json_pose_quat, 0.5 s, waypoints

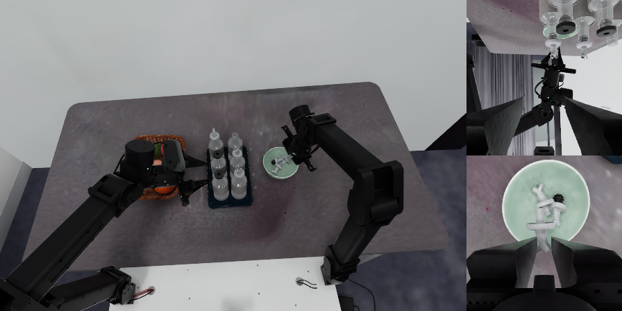R 372 -246 109, 21 7 -97, 89 39 22, 16. L 251 40 268, 22 -88 -42, 97 23 4, 50. Camera -93 -15 920, 51 -3 -86, -9 -100 -1
{"right": {"position": [0.372, -0.246, 0.109], "rotation": [0.070, 0.544, 0.831, 0.088], "gripper": 0.016}, "left": {"position": [0.251, 0.040, 0.268], "rotation": [0.432, 0.530, 0.654, -0.323], "gripper": 0.050}}

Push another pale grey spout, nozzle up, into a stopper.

{"right": {"position": [0.349, -0.217, 0.151], "rotation": [0.060, 0.292, 0.940, 0.166], "gripper": 0.000}, "left": {"position": [0.255, -0.050, 0.282], "rotation": [0.360, 0.649, 0.536, -0.402]}}
